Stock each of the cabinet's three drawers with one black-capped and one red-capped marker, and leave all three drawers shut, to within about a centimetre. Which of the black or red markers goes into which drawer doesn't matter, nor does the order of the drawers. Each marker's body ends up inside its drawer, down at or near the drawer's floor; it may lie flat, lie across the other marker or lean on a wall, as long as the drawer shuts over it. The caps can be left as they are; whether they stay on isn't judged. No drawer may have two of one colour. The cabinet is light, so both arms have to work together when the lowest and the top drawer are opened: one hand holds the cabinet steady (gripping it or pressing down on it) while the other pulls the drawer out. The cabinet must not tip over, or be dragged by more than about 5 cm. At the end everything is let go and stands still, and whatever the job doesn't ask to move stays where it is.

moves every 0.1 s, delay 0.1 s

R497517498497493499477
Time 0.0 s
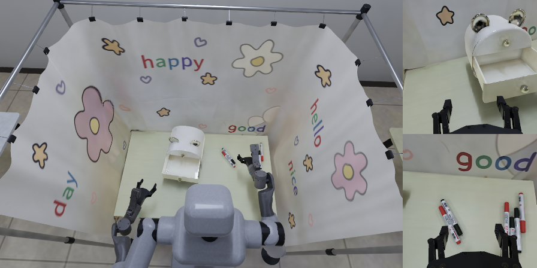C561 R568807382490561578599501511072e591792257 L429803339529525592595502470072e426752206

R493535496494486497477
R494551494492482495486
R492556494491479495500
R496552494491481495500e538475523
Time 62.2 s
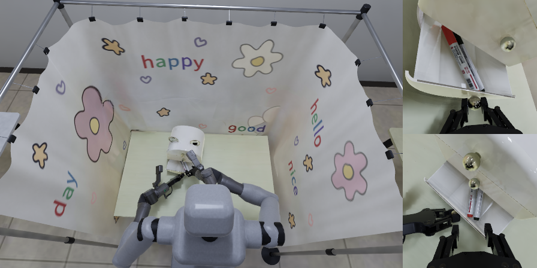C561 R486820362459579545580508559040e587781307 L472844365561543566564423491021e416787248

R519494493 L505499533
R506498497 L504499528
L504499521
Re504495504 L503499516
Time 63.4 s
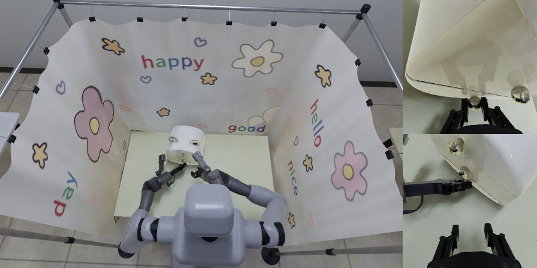C561 R492818359459579545581508558040e594779305 L475845381561543566564423491021e419792262

hold
L501499501500500500517
L501499500500500500517
L501500500500500500512
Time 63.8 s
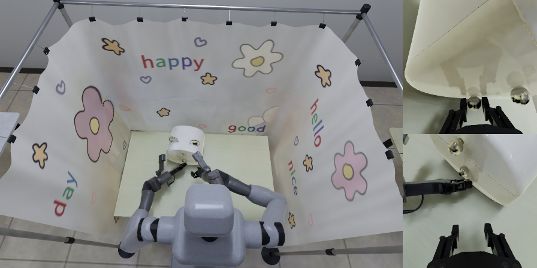C561 R492818359459579545581508558040e594779305 L475844381561543566564423491029e419793262

hold
hold
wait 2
L496499493
L492496486
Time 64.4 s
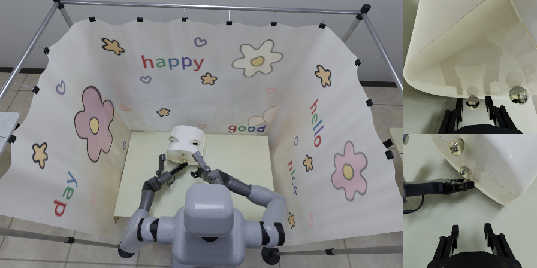C561 R492818359459579545581508558040e594779305 L475844381561543566564423491036e419792262

L486493478
L484490473
L483490471
L484491471
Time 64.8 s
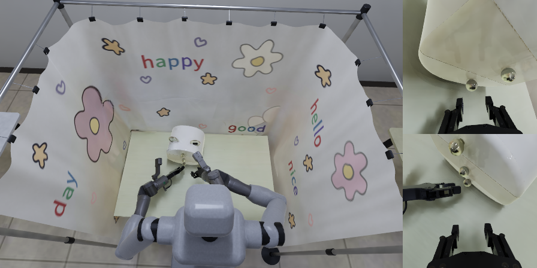C561 R492818359459579545581508558040e594779305 L470841372561543566564423491036e415789254

L490495482
L496499493
hold
hold
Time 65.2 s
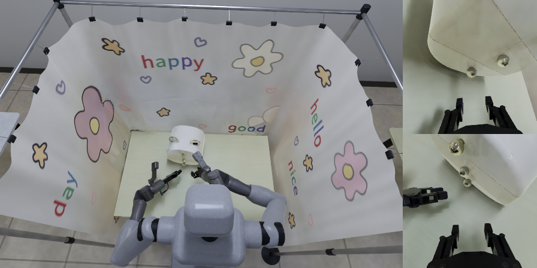C561 R492818359459579545581508558040e594779305 L466839367561543566564424491036e413785248

hold
hold
hold
hold
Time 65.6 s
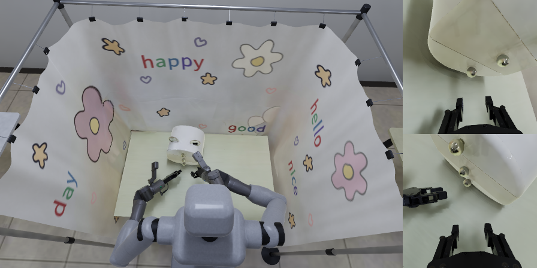C561 R492818359459579545581508558040e594779305 L466839367561543566564423491036e412785248

hold
hold
hold
hold
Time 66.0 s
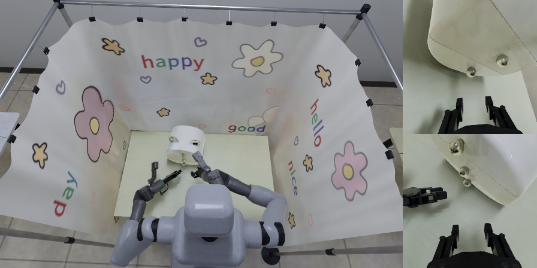C561 R492818359459579545581508558040e594779305 L466839367561543566564423491036e412785248

hold
hold
hold
hold
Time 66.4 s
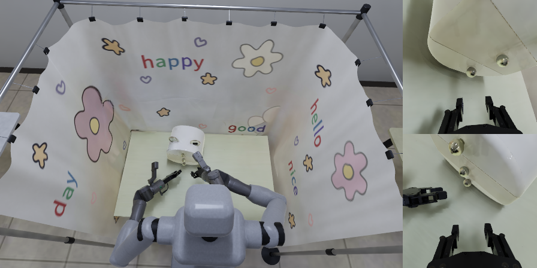C561 R492818359459579545581508558040e594779305 L466839367561543566564423491036e412785248

done
